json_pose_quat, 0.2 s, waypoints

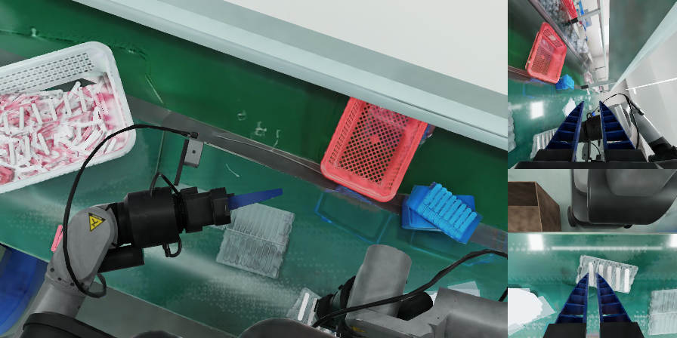R 203 -103 34, -17 0 -98, -2 100 0, 13. L 337 88 266, 55 -83 -7, -16 -18 97, 29. Camera 109 32 1129, 28 11 -95, 36 -93 0
{"right": {"position": [0.203, -0.103, 0.034], "rotation": [0.087, 0.010, -0.996, -0.002], "gripper": 0.013}, "left": {"position": [0.337, 0.088, 0.266], "rotation": [0.626, 0.721, 0.127, 0.269], "gripper": 0.029}}

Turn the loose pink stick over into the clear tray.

{"right": {"position": [0.207, -0.107, 0.051], "rotation": [0.086, 0.008, -0.996, -0.001], "gripper": 0.054}, "left": {"rotation": [0.626, 0.720, 0.125, 0.270], "gripper": 0.060}}
